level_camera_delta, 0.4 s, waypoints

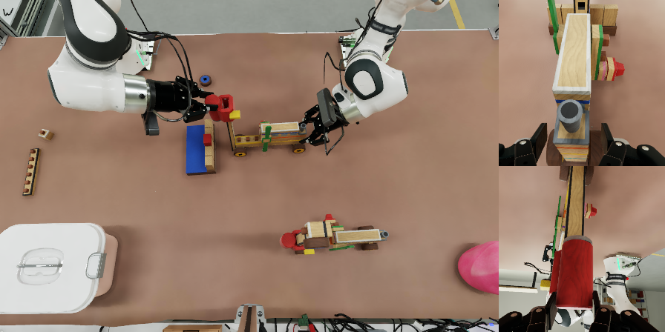R -118 608 420, 81 52 25, -31 3 95, 43. L 168 840 438, -71 70 -7, -8 1 100, 64. Camera 933, -2 94 35, 100 2 0

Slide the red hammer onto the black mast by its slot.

R503528500498500505460 L500500500500500500499
